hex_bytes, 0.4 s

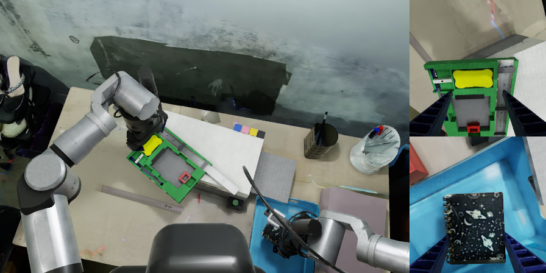R 269 1143 117, -20 97 14, 58 0 81, 78. L -150 1031 391, 2 100 0, 66 -1 75, 79. Camera 1221, 1 93 36, 100 -2 0

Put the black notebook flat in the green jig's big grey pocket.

85681F784800800800A5D7FD8028028008008003BB
